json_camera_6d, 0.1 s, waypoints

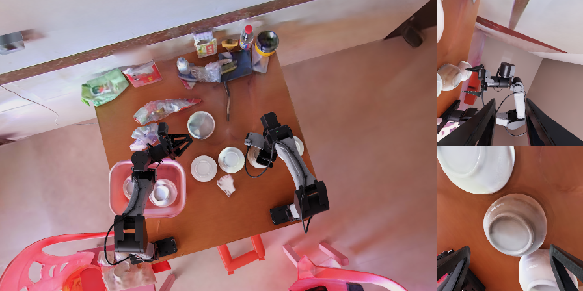R 187 28 1372, -15 28 95, 30 -90 31, 97. L -115 -23 1237, 91 -42 0, -17 -38 -91, 38. Camera 1461, -1 -7 -100
{"right": {"position": [0.187, 0.028, 1.372], "rotation": [-0.942, -0.332, -0.050, 0.301, -0.900, 0.315], "gripper": 0.097}, "left": {"position": [-0.115, -0.023, 1.237], "rotation": [-0.383, -0.826, 0.413, -0.173, -0.375, -0.911], "gripper": 0.038}}

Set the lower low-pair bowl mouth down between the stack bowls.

{"right": {"position": [0.191, 0.016, 1.311], "rotation": [-0.942, -0.319, -0.106, 0.288, -0.928, 0.237], "gripper": 0.098}, "left": {"position": [-0.115, -0.023, 1.237], "rotation": [-0.390, -0.823, 0.414, -0.169, -0.378, -0.910], "gripper": 0.038}}
